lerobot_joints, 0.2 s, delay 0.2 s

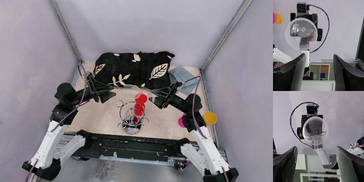R joints 22 43 46 2 -39 95, 188 -92 400, 48 87 7, -2 9 -100, 66. L joints -17 41 60 -16 42 -95, 164 108 452, 52 -85 4, 1 5 100, 45. Camera -179 -30 1000, 54 3 -84, 8 -100 1
{"right_j1.pos": 22.1, "right_j2.pos": 43.4, "right_j3.pos": 45.6, "right_j4.pos": 2.2, "right_j5.pos": -39.4, "right_j6.pos": 94.6, "right_grip.pos": 74, "left_j1.pos": -16.7, "left_j2.pos": 41.1, "left_j3.pos": 60.2, "left_j4.pos": -15.5, "left_j5.pos": 41.9, "left_j6.pos": -94.8, "left_grip.pos": 51}

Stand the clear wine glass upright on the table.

{"right_j1.pos": 22.0, "right_j2.pos": 43.0, "right_j3.pos": 44.9, "right_j4.pos": 2.3, "right_j5.pos": -39.7, "right_j6.pos": 95.0, "right_grip.pos": 58, "left_j1.pos": -22.6, "left_j2.pos": 46.7, "left_j3.pos": 61.5, "left_j4.pos": -9.1, "left_j5.pos": 37.3, "left_j6.pos": -94.4, "left_grip.pos": 50}
